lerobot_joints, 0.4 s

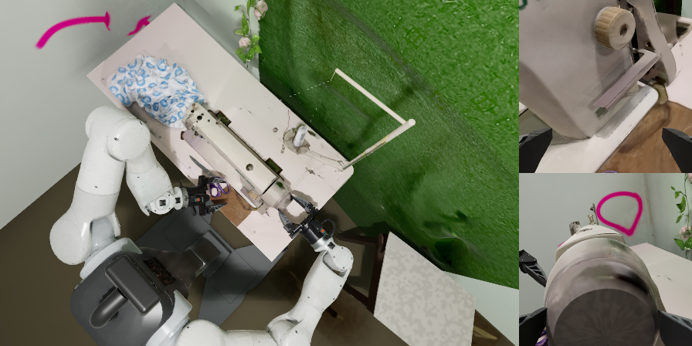R joints -50 -43 39 -59 63 -5 79, 450 -134 162, 6 100 -4, 97 -7 -24, 74. L joints 151 73 -95 -142 -81 -37 59, 316 82 117, 66 -46 -59, -70 -67 -26, 78. Camera 326 -98 1133, 14 13 -98, 69 -72 1
{"right_j1.pos": -50.1, "right_j2.pos": -43.4, "right_j3.pos": 39.0, "right_j4.pos": -59.4, "right_j5.pos": 63.1, "right_j6.pos": -5.2, "right_j7.pos": 79.4, "right_grip.pos": 93, "left_j1.pos": 151.3, "left_j2.pos": 73.4, "left_j3.pos": -95.1, "left_j4.pos": -141.9, "left_j5.pos": -80.6, "left_j6.pos": -37.5, "left_j7.pos": 59.4, "left_grip.pos": 98}

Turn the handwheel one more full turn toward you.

{"right_j1.pos": -52.8, "right_j2.pos": -44.5, "right_j3.pos": 43.5, "right_j4.pos": -59.9, "right_j5.pos": 52.9, "right_j6.pos": -41.2, "right_j7.pos": 77.1, "right_grip.pos": 86, "left_j1.pos": 151.3, "left_j2.pos": 73.4, "left_j3.pos": -95.1, "left_j4.pos": -141.9, "left_j5.pos": -80.6, "left_j6.pos": -37.5, "left_j7.pos": 59.4, "left_grip.pos": 100}
